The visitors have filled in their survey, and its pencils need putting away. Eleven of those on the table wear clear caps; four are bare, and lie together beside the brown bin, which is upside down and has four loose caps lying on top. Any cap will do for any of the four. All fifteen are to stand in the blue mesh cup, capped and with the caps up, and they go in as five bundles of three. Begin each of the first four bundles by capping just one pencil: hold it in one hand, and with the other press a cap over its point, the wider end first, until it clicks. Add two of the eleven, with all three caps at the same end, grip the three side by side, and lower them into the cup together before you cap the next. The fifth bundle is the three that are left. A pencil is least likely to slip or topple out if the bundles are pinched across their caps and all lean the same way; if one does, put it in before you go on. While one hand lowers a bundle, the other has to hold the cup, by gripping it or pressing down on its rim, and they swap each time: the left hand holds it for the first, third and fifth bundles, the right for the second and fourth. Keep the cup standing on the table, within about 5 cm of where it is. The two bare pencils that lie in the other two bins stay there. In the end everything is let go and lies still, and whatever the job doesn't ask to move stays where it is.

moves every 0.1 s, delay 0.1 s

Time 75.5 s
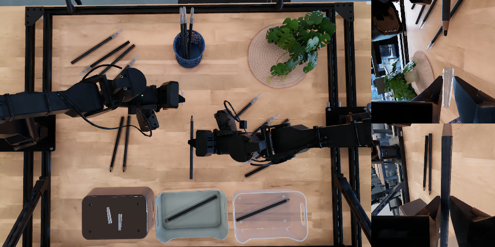C588 R499692244415552502552585498008 L499688274586552500448586501009

L512508495
L504503499
hold
hold
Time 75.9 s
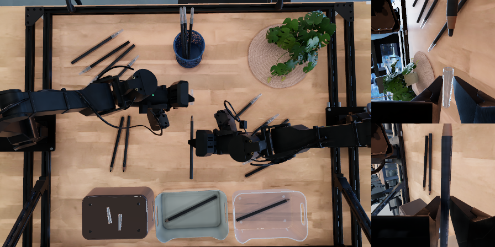C588 R499692244415552502552585498008 L502691273585553499447585501010

hold
L500500496
L501500490
L500500483
L499500478
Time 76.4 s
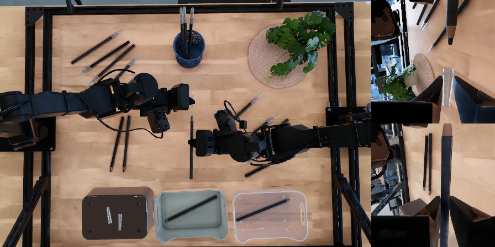C588 R499692244415552502552585498008 L502691269585553499447585501010

L499500477
L499500479
L499499480
L499499480
